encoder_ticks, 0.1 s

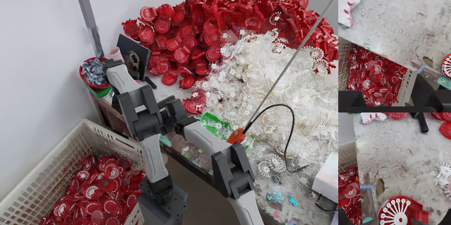R joints 66 144 118 -15 -4 -6, 253 383 465, 24 72 -65, 96 -29 3, 55. L joints 66 107 92 -66 9 39, 145 527 557, 21 9 -97, 43 -90 1, 33. Camera -202 7 1302, 49 39 -78, 62 -78 0
2801,3687,3393,1878,2003,1979,55,2797,3260,3098,1300,2152,2496,33

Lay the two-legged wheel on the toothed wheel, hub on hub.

2801,3652,3387,1881,2003,1978,55,2797,3260,3098,1300,2152,2496,34
